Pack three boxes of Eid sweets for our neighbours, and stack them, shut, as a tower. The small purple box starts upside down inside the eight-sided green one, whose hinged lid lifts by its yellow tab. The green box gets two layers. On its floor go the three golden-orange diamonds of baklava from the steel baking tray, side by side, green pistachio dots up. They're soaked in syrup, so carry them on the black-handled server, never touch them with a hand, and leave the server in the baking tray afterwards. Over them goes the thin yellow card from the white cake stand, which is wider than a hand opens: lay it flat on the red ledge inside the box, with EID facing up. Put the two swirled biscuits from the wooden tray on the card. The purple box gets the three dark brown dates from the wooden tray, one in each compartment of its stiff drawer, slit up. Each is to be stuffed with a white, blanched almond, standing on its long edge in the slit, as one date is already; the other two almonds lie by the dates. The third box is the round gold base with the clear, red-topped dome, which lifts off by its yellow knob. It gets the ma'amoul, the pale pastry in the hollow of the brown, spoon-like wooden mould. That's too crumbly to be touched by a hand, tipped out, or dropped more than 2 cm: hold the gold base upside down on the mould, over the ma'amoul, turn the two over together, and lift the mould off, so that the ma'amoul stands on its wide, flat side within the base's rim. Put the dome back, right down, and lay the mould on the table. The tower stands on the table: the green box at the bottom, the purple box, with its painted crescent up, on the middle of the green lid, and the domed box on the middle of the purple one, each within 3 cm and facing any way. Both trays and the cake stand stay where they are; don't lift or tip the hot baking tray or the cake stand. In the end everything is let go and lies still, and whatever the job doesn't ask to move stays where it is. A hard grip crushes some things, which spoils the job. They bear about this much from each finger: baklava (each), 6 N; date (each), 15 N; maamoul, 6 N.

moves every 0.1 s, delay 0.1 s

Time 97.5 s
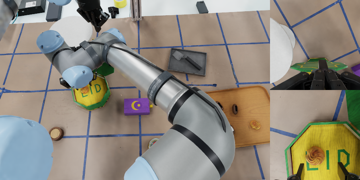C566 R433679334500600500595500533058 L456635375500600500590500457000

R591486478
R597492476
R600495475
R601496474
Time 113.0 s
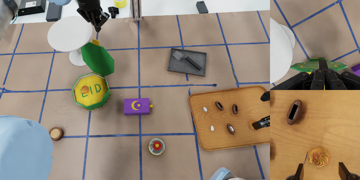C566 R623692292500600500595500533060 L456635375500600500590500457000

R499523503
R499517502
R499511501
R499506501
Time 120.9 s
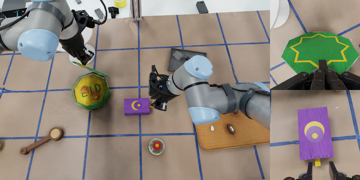C566 R511685316459591499502502600029 L441649343500600500590500456000

R507501497501496501500 L471554440
R503500498 L475563448
L478569454
L483569465
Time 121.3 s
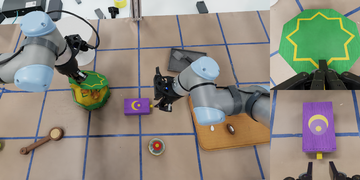C566 R514686315458591498497500600029 L434662328500600500590500456000

L487567473
L491556482
L494547488
L496533492
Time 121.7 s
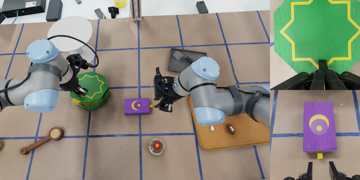C566 R514686315458591498497500600029 L430678321500600500590500456000

L497523495
L498514497
L499508499
L499504500
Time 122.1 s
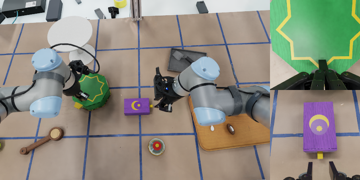C566 R514686315458591498497501600029 L430684320500600500590500456000

L499502500
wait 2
L502490500501502499500
L506480499501504498500
L518477498505512492540
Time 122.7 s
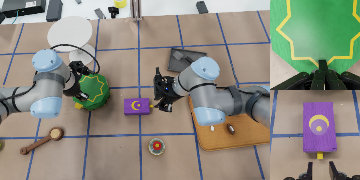C566 R514686315458591498497500600029 L430684320500600500590500456000

L530476497509519487540
L541483496512526482540
L548490495514530480540
L551496494515533478540
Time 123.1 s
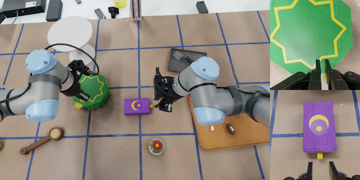C566 R514686315458591498497500600029 L436680319510599505583495444017

L553500494515534477540
L554504493516535477540
L555506493516535476540
L555509493516535476540
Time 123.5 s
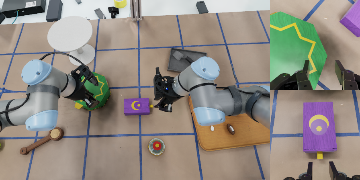C566 R514686315458591498497500600029 L448680317531595511562489423051

L555512492516535476528
L555514492516535476514
L554515492516535476505
L552515492515534477500
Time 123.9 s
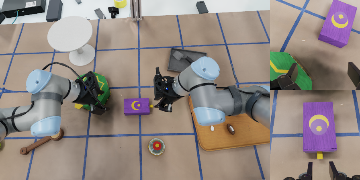C566 R514686315458591498497500600029 L462682316552585510535490407084

L549515493514532479500
L536511495511523484500
L525507496507516489500
L514504498504509494500
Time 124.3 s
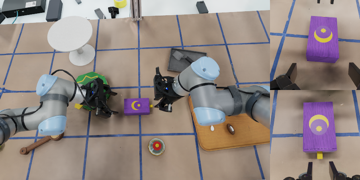C566 R514686315458591498497500600029 L473686314568574504508497400085

L507502499502504497500
L504501500
L502500500
hold
